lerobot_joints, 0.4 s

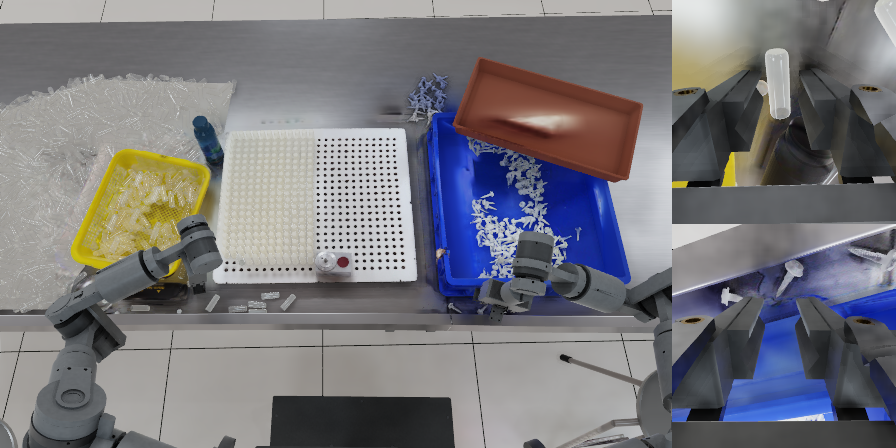R joints 148 -61 -131 -113 59 122 -86, 363 -296 61, 21 -8 -97, 30 95 -1, 21. L joints 47 63 -44 -98 -48 113 9, 424 435 18, -1 24 -97, -96 -28 -6, 24. Camera 7 45 1271, 42 2 -91, 1 -100 -2
{"right_j1.pos": 148.1, "right_j2.pos": -60.5, "right_j3.pos": -130.9, "right_j4.pos": -112.6, "right_j5.pos": 58.7, "right_j6.pos": 121.7, "right_j7.pos": -86.1, "right_grip.pos": 28, "left_j1.pos": 47.0, "left_j2.pos": 62.6, "left_j3.pos": -44.2, "left_j4.pos": -97.5, "left_j5.pos": -47.6, "left_j6.pos": 113.3, "left_j7.pos": 9.3, "left_grip.pos": 33}

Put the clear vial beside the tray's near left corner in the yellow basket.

{"right_j1.pos": 147.3, "right_j2.pos": -60.5, "right_j3.pos": -132.0, "right_j4.pos": -111.5, "right_j5.pos": 57.3, "right_j6.pos": 119.6, "right_j7.pos": -86.7, "right_grip.pos": 27, "left_j1.pos": 47.0, "left_j2.pos": 62.6, "left_j3.pos": -44.1, "left_j4.pos": -97.6, "left_j5.pos": -47.6, "left_j6.pos": 113.3, "left_j7.pos": 9.3, "left_grip.pos": 0}
